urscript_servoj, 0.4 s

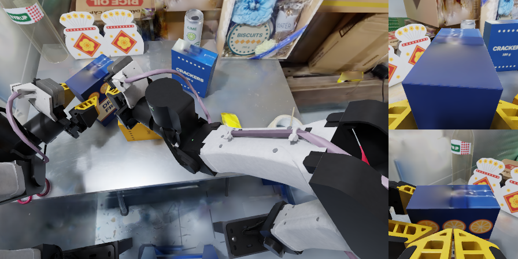R joints 42 95 39 46 -1 -1, 341 88 173, 71 68 -17, 69 -72 0, 0. L joints 10 99 20 70 52 7, 362 167 128, 75 -65 -10, -66 -75 -2, 50. Camera 59 -8 551, 40 -15 -91, -16 -98 9
servoj([0.7384, 1.6575, 0.6756, 0.8045, -0.0166, -0.0113]) # right
rq_move(255) # right
servoj([0.1825, 1.7238, 0.3565, 1.2139, 0.8993, 0.1291]) # left
rq_move(120) # left

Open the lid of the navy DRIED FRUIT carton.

servoj([0.7398, 1.6960, 0.6908, 0.8181, -0.0186, -0.0111]) # right
servoj([0.1777, 1.7280, 0.3319, 1.2539, 0.9078, 0.1059]) # left
rq_move(147) # left
